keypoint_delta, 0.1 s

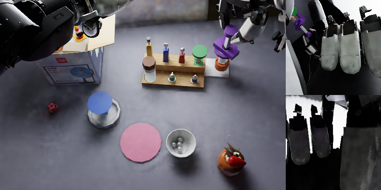R 152 536 437, -64 73 -22, 37 5 -93, 26, tips 40 97 68, 43 45 73, 22 73 5, 37 71 -9, 48 71 -25. L -109 447 421, 23 97 2, 71 -18 68, 24, tips 45 -96 69, 44 -46 72, 22 -72 11, 34 -72 -3, 47 -70 -18. Camera 712, -7 88 47, 100 8 0

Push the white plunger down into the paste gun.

R503504509502498483494494501t500500500i500500500l500500500 L500500500504499504496501496t500500500i500499500r500500500
